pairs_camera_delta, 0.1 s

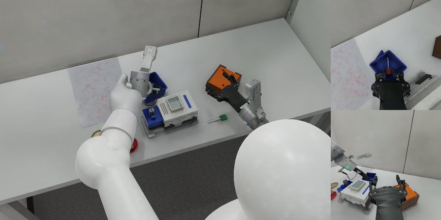R 180 -99 1171, -60 -71 37, 80 -54 27, 70. L -60 -84 1317, 9 -4 99, 99 14 -9, 27. Camera 1119, 0 -54 -84

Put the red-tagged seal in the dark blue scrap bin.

L: rotation rx=+0.1 ry=+0.0 rz=-0.1 grip=+7
